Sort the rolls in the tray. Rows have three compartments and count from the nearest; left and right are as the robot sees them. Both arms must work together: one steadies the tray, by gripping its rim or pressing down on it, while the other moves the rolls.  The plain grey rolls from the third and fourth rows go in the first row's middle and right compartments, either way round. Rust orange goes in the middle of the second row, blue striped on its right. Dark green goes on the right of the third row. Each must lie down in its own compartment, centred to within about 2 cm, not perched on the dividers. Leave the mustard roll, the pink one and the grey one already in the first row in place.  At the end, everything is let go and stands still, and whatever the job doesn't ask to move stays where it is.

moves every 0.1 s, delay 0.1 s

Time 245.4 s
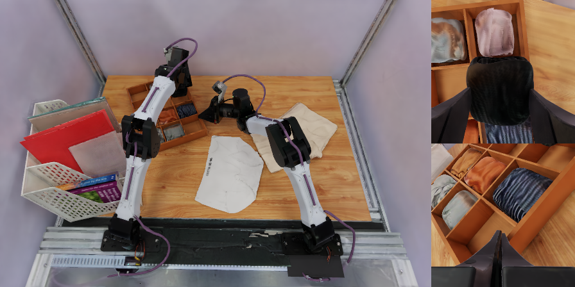C560 R477726414405516528533546583000 L455714449483567572597500523058

R501515499497502496500 L501501498
R501515498497502496500
R501515499497502496500
R501515498497502496500
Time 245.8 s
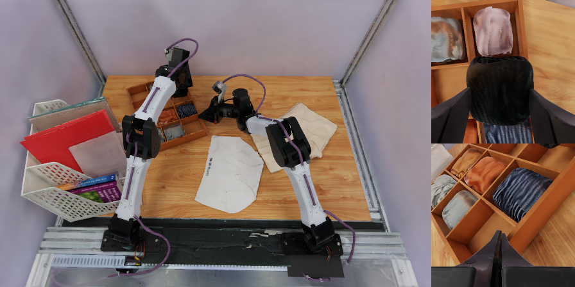C560 R477726414405516528533546583000 L456714449483568572597500523058

R501515499497502496500 L498501499
R501515499497502496500 L498501499
R501515498497502496500 L499501499
R501515499497502496500 L498501499
R501515499497502496500 L498501499
R501515498497502496500
R501515499497502496500 L499503498
R501515498497502496500 L500506498498500500490
R501515499497502496500 L500514497497500500490
R501515499497502496500 L501518498496500499490
R501515499497502496500 L500526498495500499490
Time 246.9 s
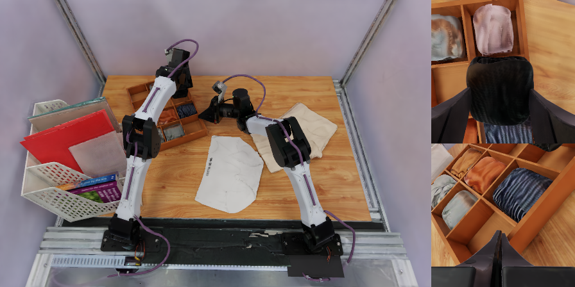C560 R477726414405516528533546583000 L456715448483568571597501523058

R501515499497502496500 L500531498494500499490
R501515499497502496500 L500531498494500499490
R501515499497502496500 L500529499494500499490
R501515499497502496500 L499525499495500499490
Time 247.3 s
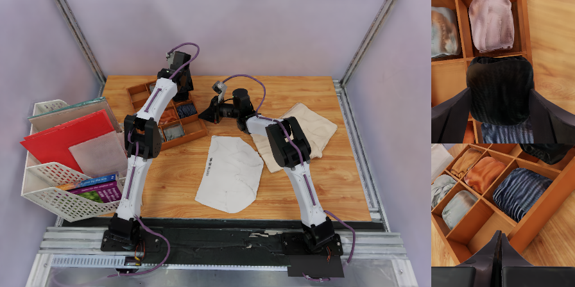C560 R477726414405516528533546583000 L456721448483571568597501523058

R501515499497502496500 L498521499496500499490
R501515498497502496500 L498514500497500498490
R501515499497502496500 L498512501
R501515499497502496500 L498512501
